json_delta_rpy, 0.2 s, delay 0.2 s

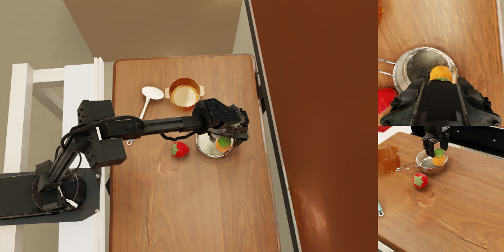R 385 87 50, 0 1 -100, 95 -30 0, 47. Camera 277 -122 829, 3 30 -95, 100 -10 0

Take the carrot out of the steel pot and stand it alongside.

{"arm": {"position": {"x": -0.6, "y": -0.5, "z": -0.6}, "grip": 0.82}}
